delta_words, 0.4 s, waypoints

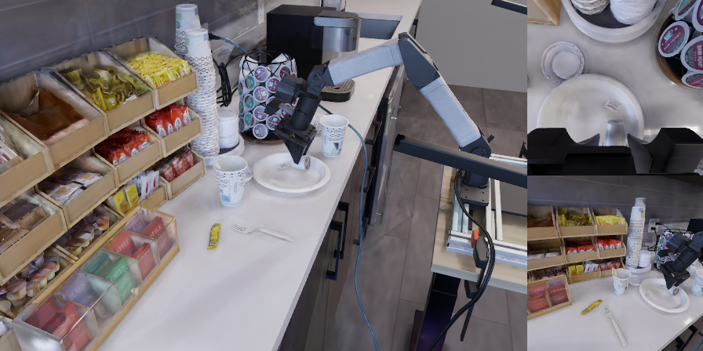R 108 635 1198, -32 94 13, 41 1 91, 53. Camera 681, 0 50 86, 100 0 0

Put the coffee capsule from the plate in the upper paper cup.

R right 2 down 16 away 2 tipright 2 close 15
